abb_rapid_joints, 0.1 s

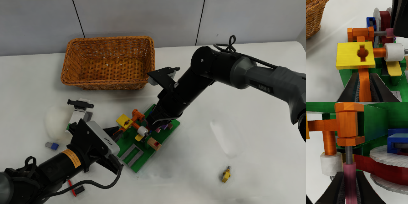R joints 30 109 -72 40 57 -35, 279 -12 112, -16 53 -83, 60 -62 -51, 10. L joints -31 89 -13 18 -45 -8, 256 86 121, 62 -63 -46, -71 -70 -1, 10. Camera -1 15 684, 52 -4 -85, -9 -100 0
T_ROB_R: MoveAbsJ [29.8,108.6,-71.8,40.1,57.2,-34.9], vmax, fine, tool0;
T_ROB_R: g_MoveTo 10.2;
T_ROB_L: MoveAbsJ [-30.5,89.2,-12.7,18.2,-44.6,-7.7], vmax, fine, tool0;
T_ROB_L: g_MoveTo 9.8;

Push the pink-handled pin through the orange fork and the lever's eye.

T_ROB_R: MoveAbsJ [30.3,109.6,-73.1,40.4,56.3,-34.5], vmax, fine, tool0;
T_ROB_R: g_MoveTo 0.0;
T_ROB_L: g_MoveTo 0.0;
